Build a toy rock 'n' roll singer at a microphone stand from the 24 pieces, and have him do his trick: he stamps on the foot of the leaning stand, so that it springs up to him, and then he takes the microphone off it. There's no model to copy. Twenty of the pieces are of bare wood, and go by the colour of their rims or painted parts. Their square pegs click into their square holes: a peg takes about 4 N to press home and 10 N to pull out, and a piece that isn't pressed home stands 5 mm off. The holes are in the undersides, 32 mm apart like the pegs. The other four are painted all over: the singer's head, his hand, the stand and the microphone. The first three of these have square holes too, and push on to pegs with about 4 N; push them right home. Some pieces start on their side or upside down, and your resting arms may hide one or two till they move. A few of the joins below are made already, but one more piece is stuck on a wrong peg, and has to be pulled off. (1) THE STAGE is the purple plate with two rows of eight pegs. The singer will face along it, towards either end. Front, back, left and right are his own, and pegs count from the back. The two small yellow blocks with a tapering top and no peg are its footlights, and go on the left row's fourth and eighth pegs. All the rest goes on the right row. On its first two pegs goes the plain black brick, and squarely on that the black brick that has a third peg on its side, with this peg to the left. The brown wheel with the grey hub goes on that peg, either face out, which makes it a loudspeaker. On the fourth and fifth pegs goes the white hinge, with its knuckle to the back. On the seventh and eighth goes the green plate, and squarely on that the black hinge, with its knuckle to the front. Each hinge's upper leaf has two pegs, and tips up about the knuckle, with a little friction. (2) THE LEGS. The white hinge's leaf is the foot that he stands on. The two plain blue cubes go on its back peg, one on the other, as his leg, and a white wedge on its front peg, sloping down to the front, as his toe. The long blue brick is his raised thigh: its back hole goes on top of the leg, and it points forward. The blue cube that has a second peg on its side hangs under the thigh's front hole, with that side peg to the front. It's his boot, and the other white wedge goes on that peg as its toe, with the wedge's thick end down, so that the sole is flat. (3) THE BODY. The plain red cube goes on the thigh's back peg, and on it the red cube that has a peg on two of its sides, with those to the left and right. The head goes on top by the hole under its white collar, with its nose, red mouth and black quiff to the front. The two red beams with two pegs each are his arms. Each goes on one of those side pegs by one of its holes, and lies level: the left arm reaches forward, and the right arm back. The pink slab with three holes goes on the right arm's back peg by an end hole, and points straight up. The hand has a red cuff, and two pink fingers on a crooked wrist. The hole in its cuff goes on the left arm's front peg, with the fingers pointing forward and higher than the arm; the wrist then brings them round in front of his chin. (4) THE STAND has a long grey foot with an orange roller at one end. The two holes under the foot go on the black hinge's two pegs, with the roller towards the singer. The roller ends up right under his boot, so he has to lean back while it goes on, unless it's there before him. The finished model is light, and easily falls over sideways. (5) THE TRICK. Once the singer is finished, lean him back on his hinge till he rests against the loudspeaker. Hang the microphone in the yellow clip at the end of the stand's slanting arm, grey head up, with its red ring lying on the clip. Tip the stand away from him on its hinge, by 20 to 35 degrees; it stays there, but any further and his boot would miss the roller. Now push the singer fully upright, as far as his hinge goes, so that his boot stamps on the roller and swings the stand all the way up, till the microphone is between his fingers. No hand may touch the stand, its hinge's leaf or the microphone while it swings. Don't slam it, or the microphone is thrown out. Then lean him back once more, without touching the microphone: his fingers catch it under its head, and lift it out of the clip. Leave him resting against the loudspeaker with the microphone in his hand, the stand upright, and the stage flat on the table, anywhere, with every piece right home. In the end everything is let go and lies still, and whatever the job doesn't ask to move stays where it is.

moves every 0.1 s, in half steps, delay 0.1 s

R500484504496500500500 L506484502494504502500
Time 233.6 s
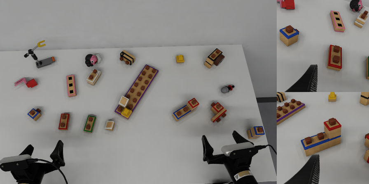C565 R573681297482540590598506517100 L433681289503541591597477508100

R498468508490498500500 L514470505490510504500
R495432530482498499489 L525440521480516507500
R494406550476500499489 L536418538472522509500
R490402576474502499488 L549412558467526510500
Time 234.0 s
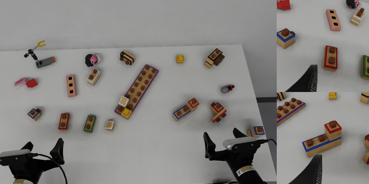C565 R573673301482548586598508516089 L436673292507550586598480503100

R490412592472502501492 L559418571465528510500
R487438594476502499488 L557442571469524511500
R484458587478500495492 L551462569473520513500
R484470581482500493500 L545474564477518513500
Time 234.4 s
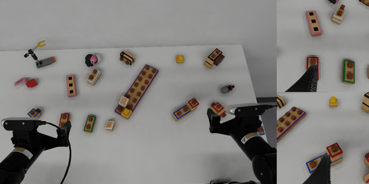C565 R571661315483560578599510514075 L445661304516565575599486491100

R484482581482500493492 L547484564479518511494
R484488583484500495492 L551490565479518511494
R482494583484500495500 L555494563481518511500
R480500583484502495492 L561502559482516509500
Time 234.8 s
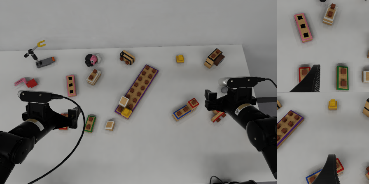C565 R568659329485568572599509513067 L453659315518574565598490484094

R480508583484502495492 L563510559482516509500
R482510581486502495500 L561514557482516509500
R480518581488502495491 L559518555484516509500
R480524581488502495492 L562524553483516511500
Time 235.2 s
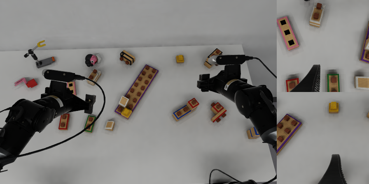C565 R565661343487575565599507511055 L463661325519581555597493476094

R480528577488502495500 L564528549484514509500
R480532575488502495492 L564534545486514509500
R478538573490502496492 L564538541486514509500
R479540571490502494500 L562540539486516509500
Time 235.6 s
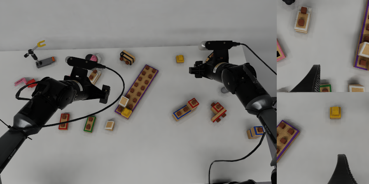C565 R562667356490579560599506509045 L474667334519587546595495470094

R479544567490502494495 L562544535485516511495
R481548567490502494495 L563548531487514511495
R481548563492502496500 L561548529488514509500
R483554561492502496500 L561554525488514509500
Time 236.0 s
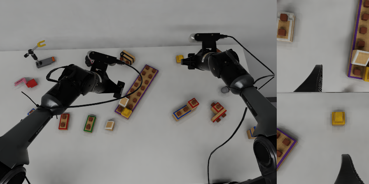C565 R558676367493583555600504507041 L484675340518591538593497463090

R483558559494500496500 L559556523488514509500
R483558557494500496500 L559558519488514509500
R483560555494500496500 L557560515490514510500
R483558553 L554562511490512510500
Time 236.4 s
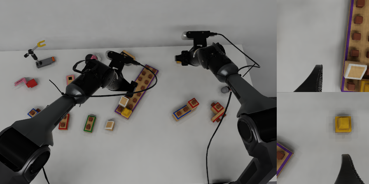C565 R556687376495586551600503506041 L494685344516594531590499457090

R486554547498500496500 L550558508490512510500
R488538537 L536542506492510508500
R490530534 L524536503496508506500
R493524530 L518532503498506504500
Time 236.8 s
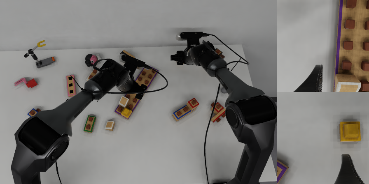C565 R555696381496587548600501505041 L500694345514596525588500453090

R495522528 L516530505
R497518524 L516524507
R497512522 L516518509
R499510522 L514514509502504500500
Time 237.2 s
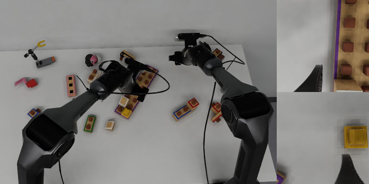C565 R554701384496587548600501506041 L501699345512596523588500452090

R499508520 L514512509
R499508520 L514512509
R499508518 L514514509
R499504516 L514510507
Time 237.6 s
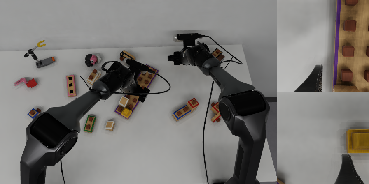C565 R553703385496587548600501506041 L502702346512597523587500451090

R499500514 L512504507
R499496512 L510498504
R500494510 L508496504
R502494510 L508498504
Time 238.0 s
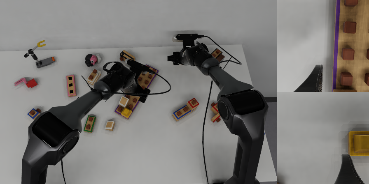C565 R553704386496587549600501506041 L502702346512597523587500451090

R500494510 L508498504
R500494510 L508496504
R500494510 L508496504
R502494510 L508498504
R502494508 L508498504
R500494506 L508498504
R502496506 L508498504
R500496506 L508496504
R500496506 L506498502
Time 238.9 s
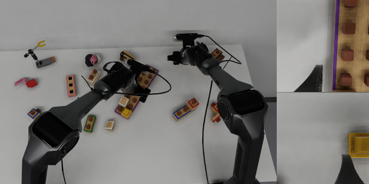C565 R553704386496587549600501506041 L503702346513596523587500451090

R500496506 L504498502
R500496506
R500496506
R500496504
hold
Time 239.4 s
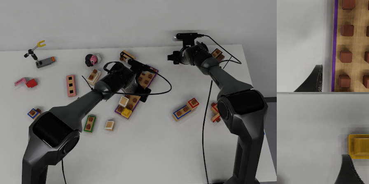C565 R553703387496587550600501506041 L503702347513596524587500451090

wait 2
L498518506
L498532510500500502500
L495538512
L496536510
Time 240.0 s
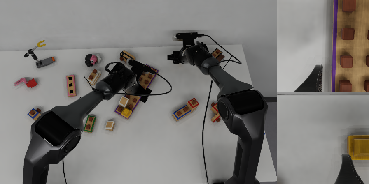C565 R553703387496587550600501506040 L504706348512596524586501450090

L495528512
L498522510
L498518510
L498516510
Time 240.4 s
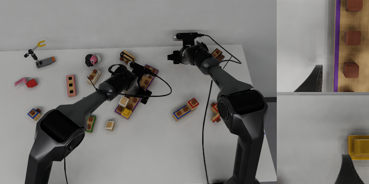C565 R553703387496587550600501506040 L504710348512597523586501450090

L498512510
L496506508
L494502506
L498500502
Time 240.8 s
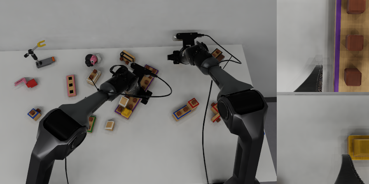C565 R553703387496587550600501506040 L505712349512596523586501449090

L502498498
hold
hold
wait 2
L500500500500498498462
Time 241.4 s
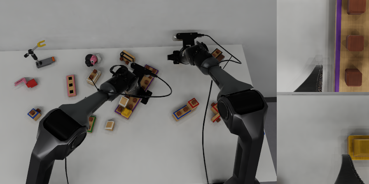C565 R553703387496587550600501506040 L505712349512596524586502449090

L500500500500500498462
L498500500500500498477
L498500498498500500490
L498500498500500500489
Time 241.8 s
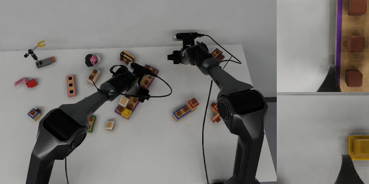C565 R553703387496587550600501506040 L505712349512596524586502449063

L498500498500500500489
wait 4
L498492494498504498490
L498486492498510496490
L501484488500524498490
L503484484500534498490
L505486480500542498490
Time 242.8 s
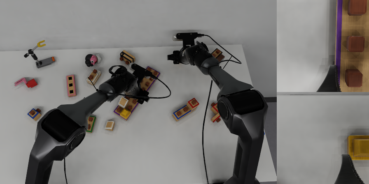C565 R553703387496587550600501506040 L505711346514597521580501440063

L503488480498544498490
L505488482500544498490
L507488482500546498490
L509494484500544498490
